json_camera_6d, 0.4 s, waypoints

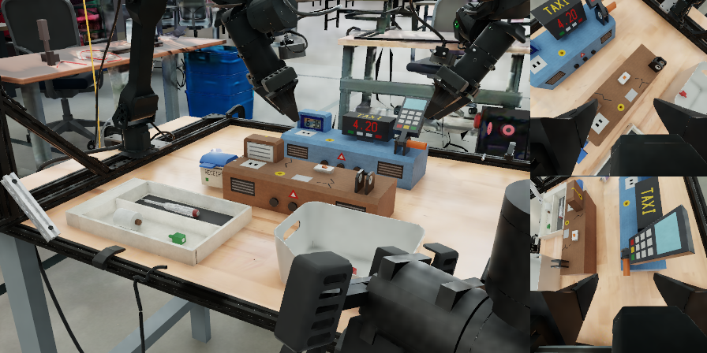R 342 -126 990, -53 76 39, 52 -7 85, 79. L 41 -119 909, 47 82 34, 21 27 -94, 79. Camera 426, -1 -92 -38
{"right": {"position": [0.342, -0.126, 0.990], "rotation": [-0.667, -0.652, 0.361, 0.524, -0.066, 0.849], "gripper": 0.079}, "left": {"position": [0.041, -0.119, 0.909], "rotation": [0.859, -0.509, 0.048, 0.211, 0.266, -0.941], "gripper": 0.079}}

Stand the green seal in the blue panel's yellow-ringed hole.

{"right": {"position": [0.342, -0.125, 0.990], "rotation": [-0.665, -0.660, 0.350, 0.520, -0.073, 0.851], "gripper": 0.080}, "left": {"position": [-0.099, 0.027, 0.823], "rotation": [0.923, 0.033, -0.383, -0.369, 0.361, -0.857], "gripper": 0.079}}
